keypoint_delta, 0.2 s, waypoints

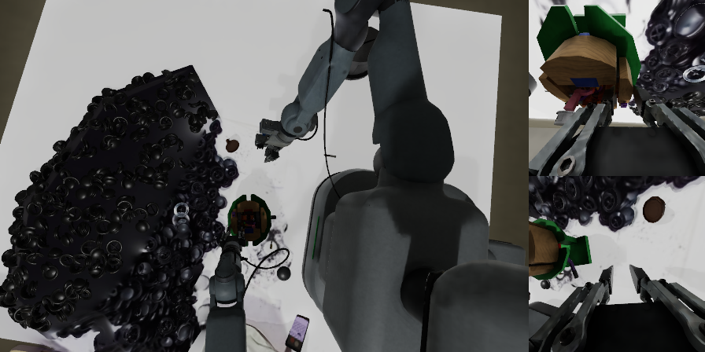R 6 1019 194, -31 92 -24, 5 27 96, 30. L -114 1002 -76, -3 86 50, -100 0 -6, 30. Camera 1187, 0 99 12, 100 0 0

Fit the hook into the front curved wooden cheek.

R515512530496504512498500504 L500500500504500500496500500
